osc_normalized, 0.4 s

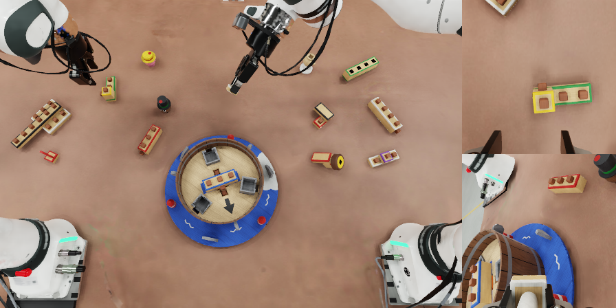R 429 -2 181, -65 52 -55, 68 8 -72, 31. L 486 428 157, 2 4 -100, 100 5 3, 55. Camera 0 1 849, 32 1 -95, 1 -100 0

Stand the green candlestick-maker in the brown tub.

[0.000, 0.000, 0.000, 0.000, 0.000, 0.000, 0.99, 0.010, 0.035, -0.246, -0.044, 0.027, 0.078, -0.26]
